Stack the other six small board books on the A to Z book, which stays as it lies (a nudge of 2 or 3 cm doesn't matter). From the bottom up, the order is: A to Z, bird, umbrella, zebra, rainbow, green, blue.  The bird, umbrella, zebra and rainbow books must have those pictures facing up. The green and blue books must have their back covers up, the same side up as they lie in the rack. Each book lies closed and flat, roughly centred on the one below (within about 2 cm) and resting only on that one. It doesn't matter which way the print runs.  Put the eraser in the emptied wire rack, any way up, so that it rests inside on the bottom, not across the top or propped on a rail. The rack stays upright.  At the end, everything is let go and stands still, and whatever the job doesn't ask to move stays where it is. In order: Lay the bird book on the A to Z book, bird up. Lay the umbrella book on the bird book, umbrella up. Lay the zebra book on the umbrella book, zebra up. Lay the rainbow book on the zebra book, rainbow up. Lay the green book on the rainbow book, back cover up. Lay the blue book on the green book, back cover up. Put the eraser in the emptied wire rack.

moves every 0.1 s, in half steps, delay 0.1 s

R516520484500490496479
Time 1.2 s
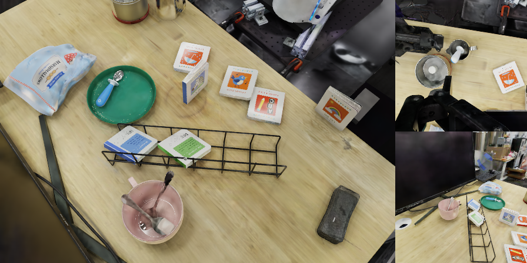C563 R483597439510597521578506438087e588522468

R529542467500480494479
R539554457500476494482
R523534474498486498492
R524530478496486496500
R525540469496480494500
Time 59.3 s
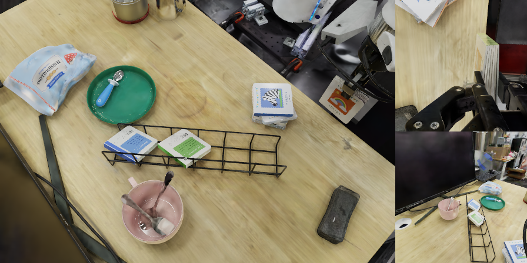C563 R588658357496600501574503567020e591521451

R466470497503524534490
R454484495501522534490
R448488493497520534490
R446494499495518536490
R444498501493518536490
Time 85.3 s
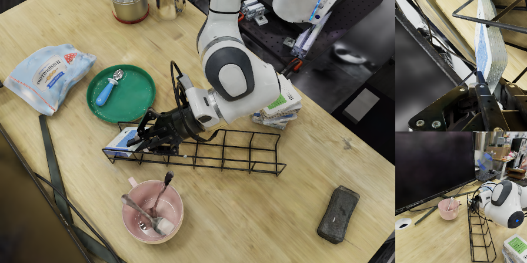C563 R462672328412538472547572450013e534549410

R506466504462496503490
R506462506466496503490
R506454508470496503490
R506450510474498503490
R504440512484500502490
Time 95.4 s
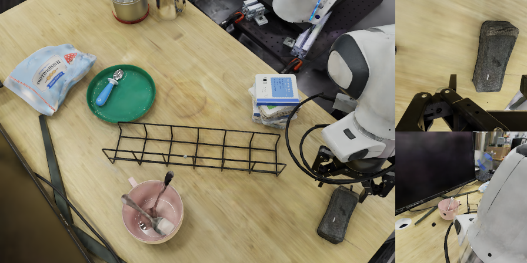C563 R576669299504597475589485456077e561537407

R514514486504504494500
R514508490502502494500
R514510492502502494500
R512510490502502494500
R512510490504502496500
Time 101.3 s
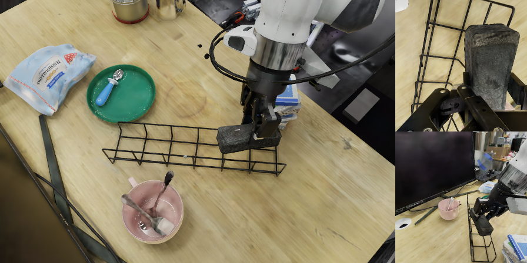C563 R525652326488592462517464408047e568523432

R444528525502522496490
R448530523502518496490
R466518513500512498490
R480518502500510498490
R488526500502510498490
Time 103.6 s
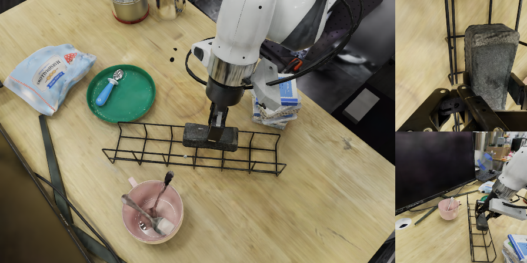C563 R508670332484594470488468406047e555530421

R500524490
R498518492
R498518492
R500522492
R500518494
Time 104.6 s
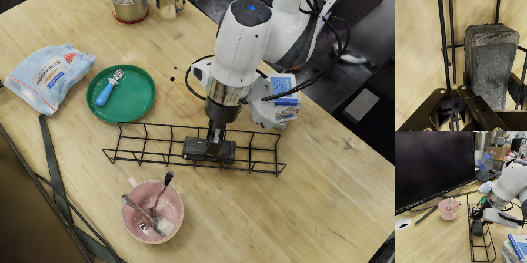C563 R507681329484594470488468406047e551536412

R500508494
hold
hold
hold
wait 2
R500498502500500500514
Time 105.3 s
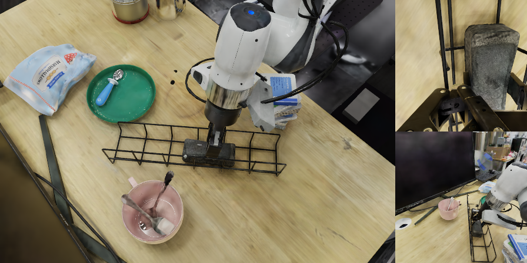C563 R507682329484594470488468406047e551537411

R500496502500500500511
R500498502500500500511
hold
R502478510
R502454516
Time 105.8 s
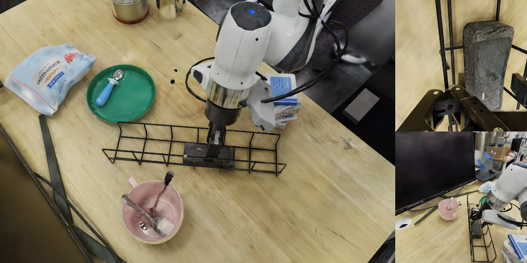C563 R507681329484594469488467406059e552536413

R502430522
R504428524
R504428518
R504422514
R504410512
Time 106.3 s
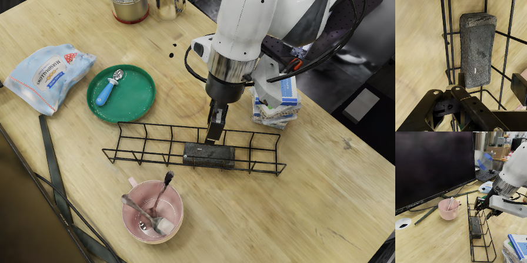C563 R507664333483594469488467406059e558528425

R506406514
R506446510
R504486504
R500514498
R498506498
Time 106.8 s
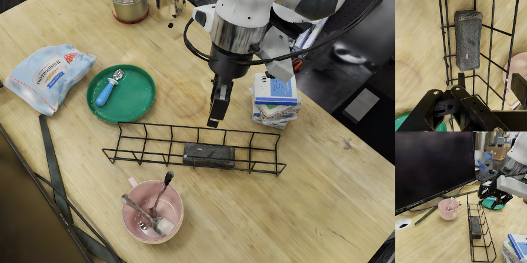C563 R508649335484594470488468406059e567523435

hold
hold
hold
hold
hold
hold
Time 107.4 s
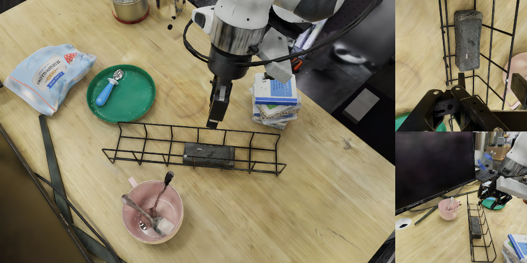C563 R508649335484594470488468406059e567523434

hold
hold
hold
hold
hold
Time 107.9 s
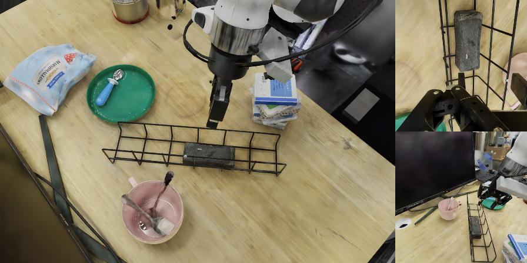C563 R508650335484594470488468406059e567523434

hold
hold
hold
hold
hold
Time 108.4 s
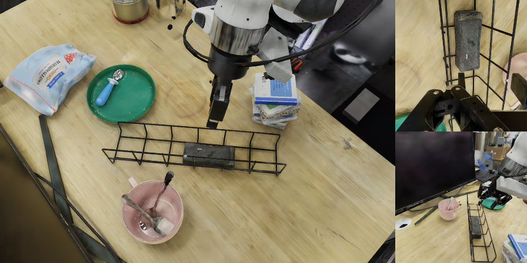C563 R508650335484594470488468406059e567523434

done
